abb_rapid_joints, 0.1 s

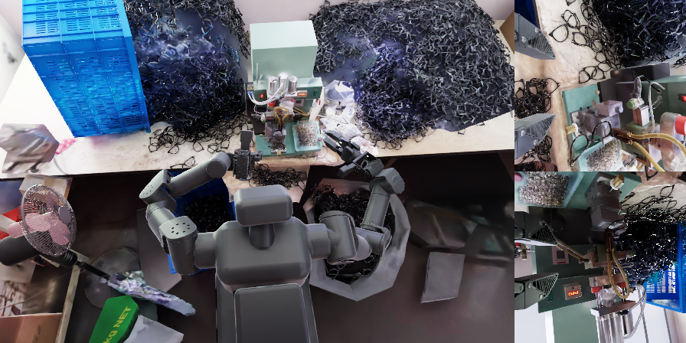R joints -7 -31 -27 -79 35 -60 36, 531 -338 297, 79 60 -12, 18 -4 98, 39. L joints -57 34 -61 -122 115 33 88, 482 21 275, 70 -13 -71, -19 -98 0, 75. Camera -192 14 1348, 47 -2 -88, -6 -100 -1
T_ROB_R: MoveAbsJ [-7.3,-31.1,-27.0,-79.1,34.9,-60.0,35.6], vmax, fine, tool0;
T_ROB_R: g_MoveTo 38.6;
T_ROB_L: MoveAbsJ [-56.7,34.1,-60.8,-122.0,115.4,32.5,87.7], vmax, fine, tool0;
T_ROB_L: g_MoveTo 75.3;

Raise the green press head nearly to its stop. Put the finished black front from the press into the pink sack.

T_ROB_R: MoveAbsJ [-9.6,-31.3,-25.8,-76.9,37.6,-61.7,33.3], vmax, fine, tool0;
T_ROB_R: g_MoveTo 37.6;
T_ROB_L: MoveAbsJ [-60.4,33.1,-65.6,-120.9,115.6,28.4,87.5], vmax, fine, tool0;
T_ROB_L: g_MoveTo 75.2;
